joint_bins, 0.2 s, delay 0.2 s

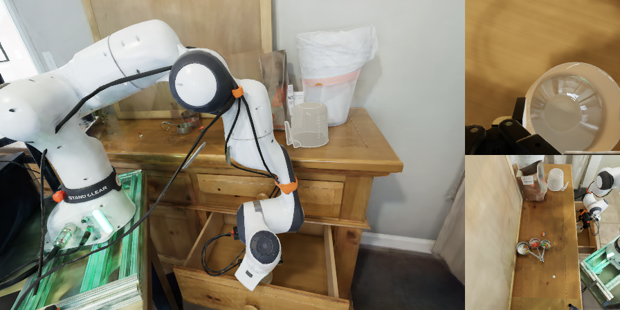R joints -18 73 -2 -106 85 149 3, 401 -86 -378, 13 48 -87, 96 -27 -1, 77. Camera 218 -586 349, 24 86 -46, 94 -32 -11

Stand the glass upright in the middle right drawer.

127 128 128 128 129 127 127 255
